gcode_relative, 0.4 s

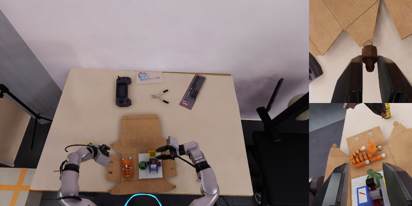R 304 -42 167, -15 95 -26, 93 4 -37, 35. L 336 229 86, 41 -38 -83, -65 51 -56, 16. Camera 67 -23 1098, 48 1 -87, 5 -100 2

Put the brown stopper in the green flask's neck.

T1 G91 G1 X0.0 Y0.0 Z0.0 A0.0 B0.0 C0.0 S36.0
T2 G91 G1 X-13.0 Y-39.7 Z19.1 A-15.2 B-4.9 C-0.3 S2.0
